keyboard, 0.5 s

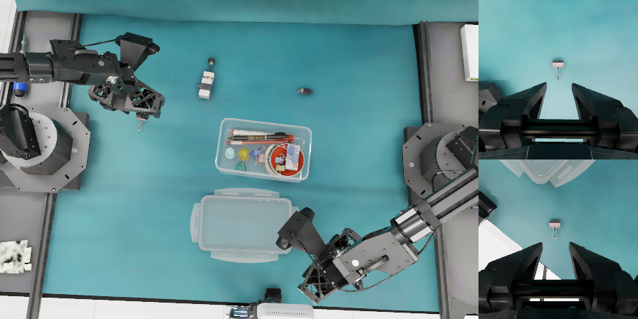R 176 897 -5, 1 100 0, 66 0 75, 36. L -241 897 336, -2 100 0, 96 1 -27, 35. Camera 969, 0 97 24, 100 0 0

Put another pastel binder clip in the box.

R> a6 f52 w3 L> f1
